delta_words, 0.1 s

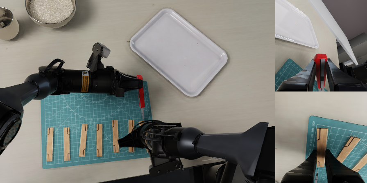R 109 833 174, -5 97 22, -96 1 -27, 14. L 77 766 299, 97 23 8, 23 -77 -59, 16. Camera 850, 10 94 33, 99 -10 0

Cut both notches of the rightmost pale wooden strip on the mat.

R up 15 near 1 cw 1 close 14 L left 15 up 9 away 17 ccw 3 tipleft 1 close 16
